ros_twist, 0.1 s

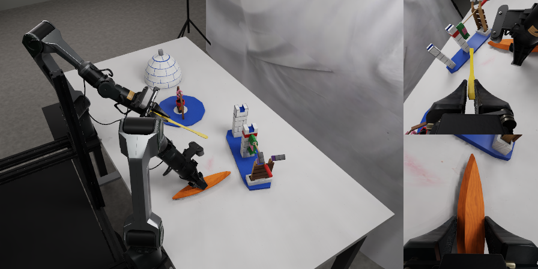R 270 -130 26, 50 -28 -82, -2 -95 31, 41. L 246 78 173, 68 -51 -52, -73 -49 -47, 11. Camera -127 -825 1009, 36 63 -69, 86 -50 0

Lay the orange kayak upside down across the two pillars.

right_twist: {linear: {x: 0.004, y: 0.001, z: 0.031}, angular: {x: 0.02, y: -0.01, z: 0.02}}
right_gripper: {position: 0.029}
left_twist: {linear: {x: 0.000, y: 0.000, z: 0.000}, angular: {x: 0.00, y: 0.00, z: 0.00}}
left_gripper: {position: 0.000}
